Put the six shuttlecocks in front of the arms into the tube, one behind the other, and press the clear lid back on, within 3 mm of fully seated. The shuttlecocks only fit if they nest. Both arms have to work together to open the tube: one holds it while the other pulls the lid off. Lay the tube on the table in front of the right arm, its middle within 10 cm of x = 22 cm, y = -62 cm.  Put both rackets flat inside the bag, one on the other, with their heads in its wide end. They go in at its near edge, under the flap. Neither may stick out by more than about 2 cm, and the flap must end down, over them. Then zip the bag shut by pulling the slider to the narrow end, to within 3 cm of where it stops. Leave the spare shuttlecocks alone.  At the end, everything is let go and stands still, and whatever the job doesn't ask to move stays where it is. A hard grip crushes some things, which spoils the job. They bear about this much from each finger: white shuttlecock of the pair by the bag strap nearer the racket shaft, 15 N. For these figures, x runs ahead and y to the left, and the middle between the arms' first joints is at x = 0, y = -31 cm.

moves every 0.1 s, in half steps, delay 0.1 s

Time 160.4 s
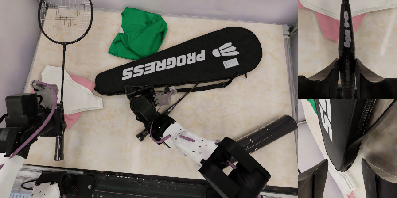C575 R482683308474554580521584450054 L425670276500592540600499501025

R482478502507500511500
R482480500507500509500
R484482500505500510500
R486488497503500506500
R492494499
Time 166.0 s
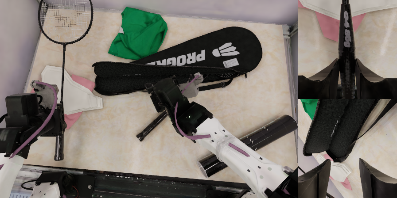C575 R504666303481576562540564434045 L425670276500592540600499501025

R583544379427450473495
R565556389436458480500
R540564414455470488500
R522568440469480493500
R510550459481488496500
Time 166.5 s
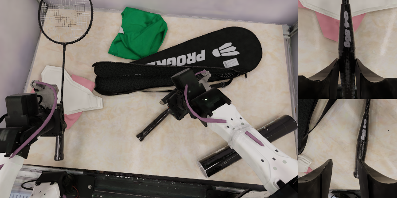C575 R517672291482594529562534429039 L425670276500592540600499501025

R507534469488494497500
R504518480494496499500
R504514483
R504514483
R505512485
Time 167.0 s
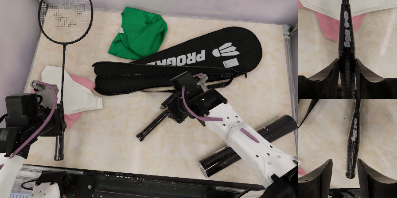C575 R518677287482596523566529430039 L425670276500592540600499501025

R503510488
R501504494
hold
hold
hold
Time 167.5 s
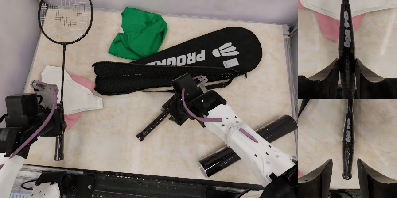C575 R519679285483596521566527430039 L425670276500592540600499501025

R492506499
R483516496
R480536496500502500500
R477554494
R480558496
R486554497
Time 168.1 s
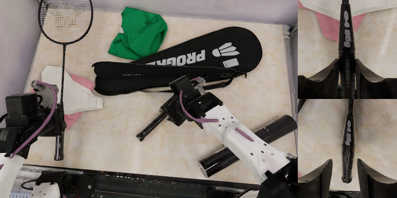C575 R517683285482596521566527430039 L425670276500592540600499501025

R488536503
R488524505
R488516505
R490512501
R492510499
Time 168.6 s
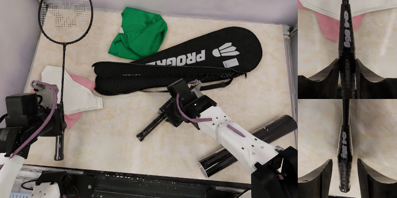C575 R517688285482596521566528430039 L425670276500592540600499501025

R494510497
R494510497
R496510496
R496510496498504498461
R498506496498502498460
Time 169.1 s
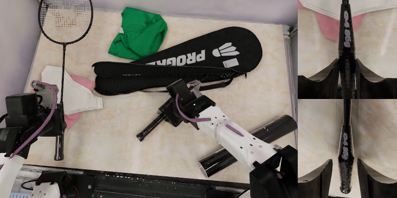C575 R516689285482596521566528430032 L425670276500592540600499501025

R500502500500502498474
R500502500500500498476
R500502500500500498476
R500502500500500498476
hold
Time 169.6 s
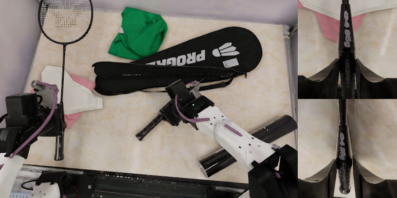C575 R516689285482596521565528429024 L425670276500592540600499501025

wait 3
R499492512498502502490
R498484524496504504490
R486482542496510504490
R477480554499516506490
R468480561499520506490
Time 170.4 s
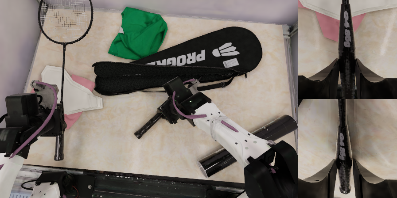C575 R514689288483596520564526428024 L425670276500592540600499501025

R468480561498524504490
R466480564498526504490
R466480562500526504490
R466478560500526504490
R465478558500524504490
